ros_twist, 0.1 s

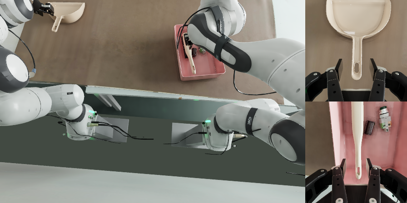R 329 -199 185, 0 1 -100, 17 -99 -1, 43. L 472 580 169, 37 4 -93, 9 -100 -1, 54. Camera -163 -24 926, 25 1 -97, 8 -100 1

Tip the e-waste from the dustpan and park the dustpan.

right_twist: {linear: {x: 0.000, y: 0.000, z: 0.000}, angular: {x: 0.00, y: 0.00, z: 0.00}}
right_gripper: {position: 0.042}
left_twist: {linear: {x: 0.000, y: 0.000, z: 0.000}, angular: {x: 0.00, y: 0.00, z: 0.00}}
left_gripper: {position: 0.054}
